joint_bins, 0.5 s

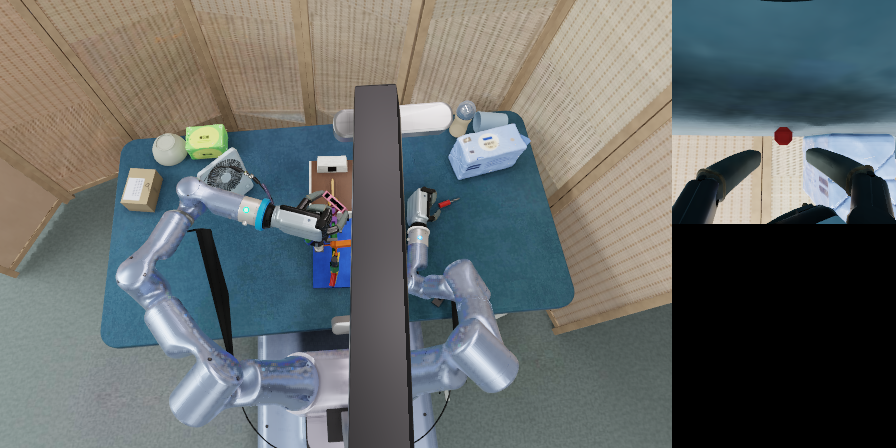R joints 49 -120 11 -43 146 -71 82, 493 -326 24, 24 -83 -50, 96 28 -1, 32, tips 3 71 132, 5 127 139, -7 87 84, -25 86 81, -44 91 80. L joints -52 -80 -62 -60 9 -87 188, 362 2 378, 65 -73 -23, -75 -66 -1, 60, tips -1 55 138, 0 135 146, 11 83 87, 29 84 82, 48 90 80. Camera -38 22 1253, 37 -2 -93, -8 -100 -1

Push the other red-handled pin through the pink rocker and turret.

128 128 128 128 128 128 128 79 128 128 128 128 128 128 128 128 128 128 128 128 128 128 128 141 133 128 106 128 143 127 35 128 128 128 128 128 128 128 128 128 128 128 128 128 128 128
